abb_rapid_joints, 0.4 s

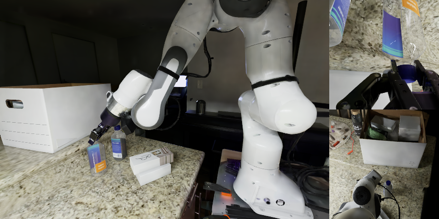R joints 21 9 -4 -142 -11 192 10, 598 206 162, 63 21 -75, -33 94 -1, 30. Camera 109 525 407, 44 -87 -24, -89 -45 -2
MoveAbsJ [20.9,8.9,-4.3,-141.6,-11.0,192.4,9.6], vmax, fine, tool0;
g_MoveTo 30.3;

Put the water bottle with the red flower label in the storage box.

MoveAbsJ [11.1,3.8,5.6,-140.0,-13.1,185.7,11.8], vmax, fine, tool0;
g_MoveTo 0.3;
